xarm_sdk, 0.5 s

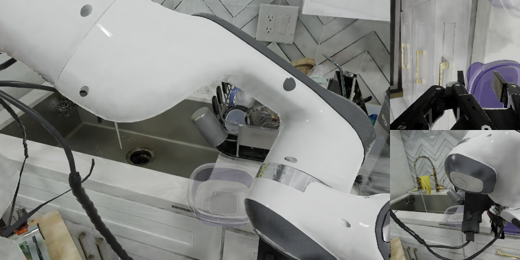R 474 -301 59, 36 38 -85, 66 54 52, 40. Camera 119 -439 569, 48 64 -60, 80 -60 0
arm.set_servo_cartesian([474.2, -300.6, 59.4, 148.5, -3.5, 131.1])
arm.set_gripper_position(384)

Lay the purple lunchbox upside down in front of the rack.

arm.set_servo_cartesian([414.7, -253.2, 76.0, 120.6, -1.1, 137.7])
arm.set_gripper_position(386)
